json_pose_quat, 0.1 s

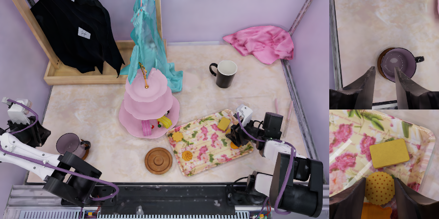R 248 -251 26, 61 61 -50, 69 -73 -5, 43. L 175 432 206, 79 -13 -60, -11 -99 8, 29. Camera -180 -23 954, 50 4 -86, 1 -100 -5
{"right": {"position": [0.248, -0.251, 0.026], "rotation": [0.204, -0.811, -0.309, -0.454], "gripper": 0.043}, "left": {"position": [0.175, 0.432, 0.206], "rotation": [0.059, 0.893, -0.031, 0.445], "gripper": 0.029}}

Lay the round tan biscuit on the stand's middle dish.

{"right": {"position": [0.247, -0.238, 0.076], "rotation": [0.192, -0.827, -0.266, -0.457], "gripper": 0.000}, "left": {"gripper": 0.030}}
